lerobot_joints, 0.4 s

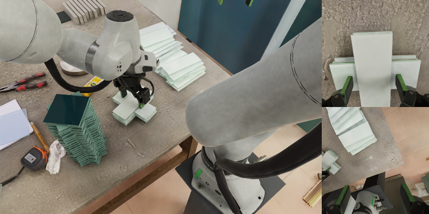R joints -13 -25 -30 -134 -5 107 -11, 299 -587 322, 2 15 -99, -44 -89 -15, 91. L joints -41 36 -16 -106 15 140 9, 359 -228 41, 0 0 -100, -95 -30 0, 80. Camera -122 -1 710, 48 -35 -80, -59 -81 1
{"right_j1.pos": -13.4, "right_j2.pos": -24.8, "right_j3.pos": -30.2, "right_j4.pos": -133.9, "right_j5.pos": -4.6, "right_j6.pos": 107.3, "right_j7.pos": -11.3, "right_grip.pos": 100, "left_j1.pos": -40.6, "left_j2.pos": 36.1, "left_j3.pos": -16.1, "left_j4.pos": -105.7, "left_j5.pos": 14.7, "left_j6.pos": 140.0, "left_j7.pos": 9.1, "left_grip.pos": 88}

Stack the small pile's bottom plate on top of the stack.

{"right_j1.pos": -13.4, "right_j2.pos": -24.8, "right_j3.pos": -30.2, "right_j4.pos": -133.9, "right_j5.pos": -4.6, "right_j6.pos": 107.3, "right_j7.pos": -11.3, "right_grip.pos": 100, "left_j1.pos": -40.4, "left_j2.pos": 33.5, "left_j3.pos": -16.7, "left_j4.pos": -105.4, "left_j5.pos": 13.6, "left_j6.pos": 136.9, "left_j7.pos": 9.7, "left_grip.pos": 100}
